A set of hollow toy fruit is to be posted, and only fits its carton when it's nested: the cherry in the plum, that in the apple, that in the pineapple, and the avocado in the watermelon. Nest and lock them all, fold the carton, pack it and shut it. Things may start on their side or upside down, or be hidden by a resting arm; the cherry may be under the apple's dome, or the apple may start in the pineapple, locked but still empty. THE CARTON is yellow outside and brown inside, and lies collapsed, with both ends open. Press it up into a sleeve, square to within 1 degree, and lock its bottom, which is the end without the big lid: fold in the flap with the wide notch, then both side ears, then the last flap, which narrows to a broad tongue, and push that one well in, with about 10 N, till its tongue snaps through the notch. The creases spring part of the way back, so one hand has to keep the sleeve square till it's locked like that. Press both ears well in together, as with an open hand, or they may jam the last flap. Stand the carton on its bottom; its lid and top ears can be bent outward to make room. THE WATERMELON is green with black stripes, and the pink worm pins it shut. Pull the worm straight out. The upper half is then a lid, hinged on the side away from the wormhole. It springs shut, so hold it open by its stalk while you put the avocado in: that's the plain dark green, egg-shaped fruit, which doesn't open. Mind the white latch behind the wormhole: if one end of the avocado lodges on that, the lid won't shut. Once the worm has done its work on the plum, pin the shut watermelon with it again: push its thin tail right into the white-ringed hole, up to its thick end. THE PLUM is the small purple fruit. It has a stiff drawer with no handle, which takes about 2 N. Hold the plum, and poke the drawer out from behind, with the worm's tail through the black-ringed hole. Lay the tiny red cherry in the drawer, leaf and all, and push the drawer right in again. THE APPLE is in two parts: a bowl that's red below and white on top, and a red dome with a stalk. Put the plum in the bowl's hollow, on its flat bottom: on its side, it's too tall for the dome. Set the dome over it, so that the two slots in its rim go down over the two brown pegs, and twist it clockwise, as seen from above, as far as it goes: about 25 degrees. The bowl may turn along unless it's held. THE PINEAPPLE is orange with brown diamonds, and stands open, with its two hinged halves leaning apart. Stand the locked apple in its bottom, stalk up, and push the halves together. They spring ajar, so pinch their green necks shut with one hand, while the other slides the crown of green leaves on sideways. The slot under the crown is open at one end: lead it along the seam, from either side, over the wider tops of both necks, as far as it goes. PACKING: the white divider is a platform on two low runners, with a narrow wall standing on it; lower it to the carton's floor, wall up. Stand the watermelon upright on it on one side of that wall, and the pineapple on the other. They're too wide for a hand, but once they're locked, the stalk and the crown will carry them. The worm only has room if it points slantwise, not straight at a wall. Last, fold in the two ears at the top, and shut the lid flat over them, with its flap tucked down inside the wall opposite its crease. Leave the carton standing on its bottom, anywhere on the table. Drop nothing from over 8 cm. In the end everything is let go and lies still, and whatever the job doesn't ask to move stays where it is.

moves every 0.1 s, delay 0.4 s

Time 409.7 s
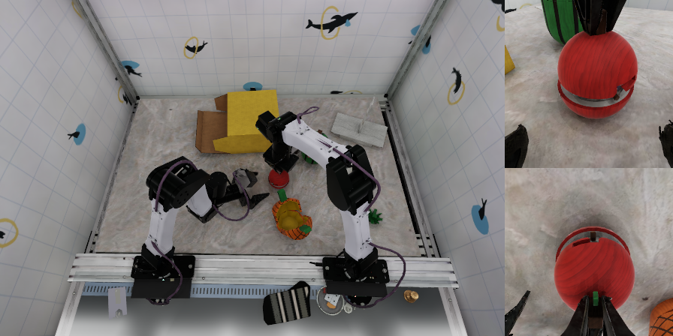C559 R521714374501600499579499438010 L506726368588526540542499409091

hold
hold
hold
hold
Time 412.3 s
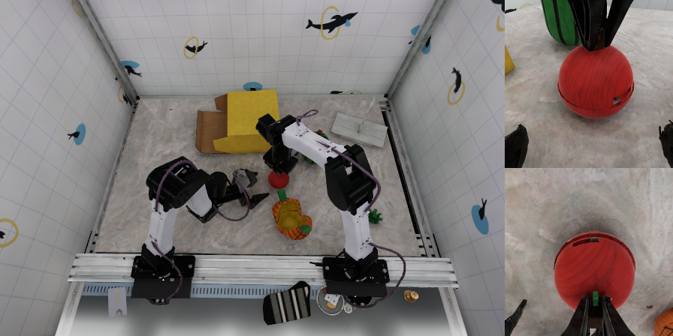C559 R520718375500600500579499438010 L506725368588526540541499409091

R501503500
R501502500
R500502500
R500502499
R500502499
R500502500
R501502500
R500502500
R500502499
R500502499 L505503503499499500500
R500502500 L510505506
R500502500 L515507508
R500502500 L516512508497499501500
R500502500 L515520507495498503500
R500502500 L515524506494498503500
R500502500 L514525505494498503500
R500502500 L511525505494499503500
R500502500 L508523504494499503500
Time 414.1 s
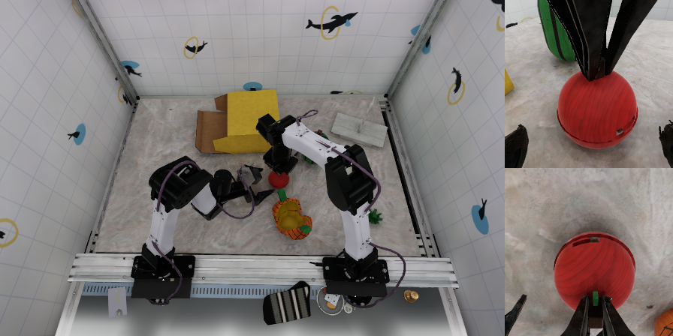C559 R520718375500600500579500438010 L512723370589522540541502409091

R500502500 L504520503494499503500
L504520501494499503500
L505520500494499503500
L507520501495500503500
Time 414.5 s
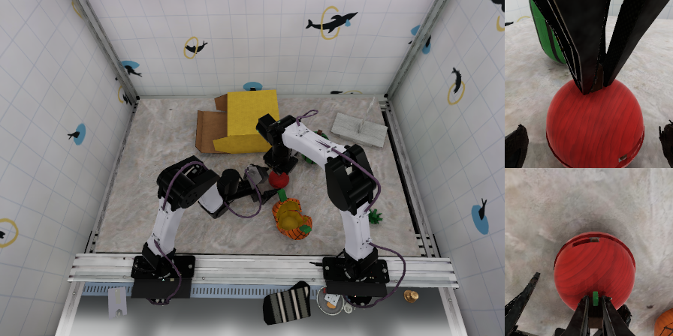C559 R520718375500600500579500438010 L517725372589522540541502409091

R500502500 L507520501495500502500
L505520501495499502500
L502519500495499503500
L501516501495499502500
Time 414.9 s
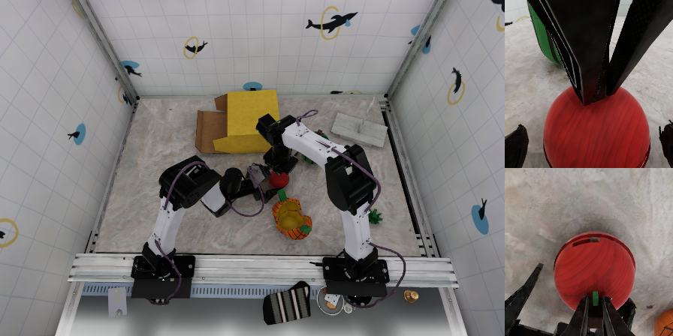C559 R520718375500600500579500438010 L519725373589522540541502409091

L500515501495499502495
L500515501495499502495
L500515501495499502490
L500515501496499502490
